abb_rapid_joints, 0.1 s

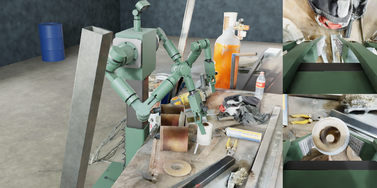R joints 142 -76 49 97 30 -112 -132, 570 -369 159, 37 -3 -93, -9 -100 0, 73. L joints -131 -106 134 -93 -9 129 -78, 536 220 191, 18 9 -98, 47 -88 0, 32. Torso joints 355. Base. Camera 717 -1845 892, -31 89 -34, 95 33 0
T_ROB_R: MoveAbsJ [141.9,-76.0,49.4,97.1,29.6,-111.6,-131.7], vmax, fine, tool0;
T_ROB_R: g_MoveTo 73.1;
T_ROB_L: MoveAbsJ [-130.6,-105.7,134.2,-93.4,-8.6,129.1,-77.9], vmax, fine, tool0;
T_ROB_L: g_MoveTo 31.8;
Set_torso [355.1];
Set_base [0.0,0.0,0.0];

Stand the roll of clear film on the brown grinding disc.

T_ROB_R: MoveAbsJ [139.2,-71.4,53.0,99.5,29.2,-112.1,-131.0], vmax, fine, tool0;
T_ROB_R: g_MoveTo 67.3;
T_ROB_L: g_MoveTo 31.9;
